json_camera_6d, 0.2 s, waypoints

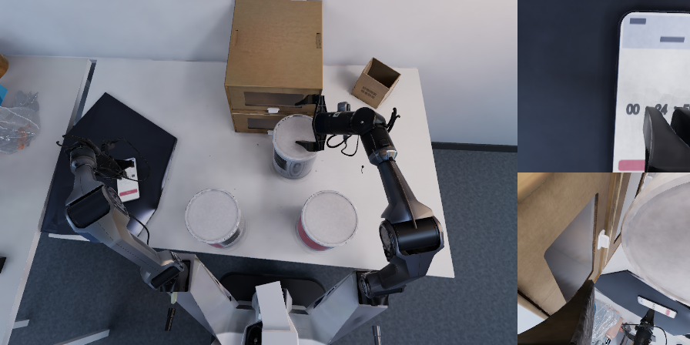R 121 -141 821, -59 -13 79, 4 98 19, 99. L -475 8 987, 3 30 95, 97 -23 4, 12. Camera 958, -3 -34 -94
{"right": {"position": [0.121, -0.141, 0.821], "rotation": [0.805, -0.145, 0.575, 0.038, 0.980, 0.194], "gripper": 0.099}, "left": {"position": [-0.475, 0.008, 0.987], "rotation": [-0.234, -0.924, 0.302, 0.972, -0.233, 0.043], "gripper": 0.012}}

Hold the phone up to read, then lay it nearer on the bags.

{"right": {"position": [0.121, -0.133, 0.832], "rotation": [0.807, -0.140, 0.573, 0.059, 0.986, 0.157], "gripper": 0.100}, "left": {"position": [-0.474, 0.005, 0.975], "rotation": [-0.242, -0.924, 0.296, 0.970, -0.237, 0.053], "gripper": 0.054}}
